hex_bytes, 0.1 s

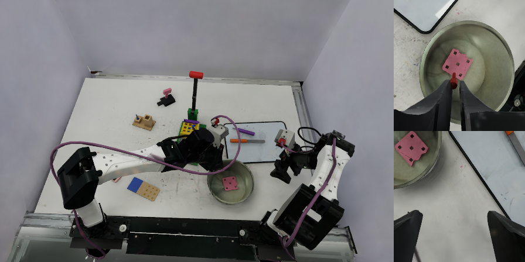R 299 781 356, -61 69 39, 53 -1 85, 76. L 91 789 364, 71 63 32, 62 -34 -71, 9. Camera 935, 1 84 54, 100 -1 0

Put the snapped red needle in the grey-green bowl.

80080080080080080027F7C68368247DD809804FFF
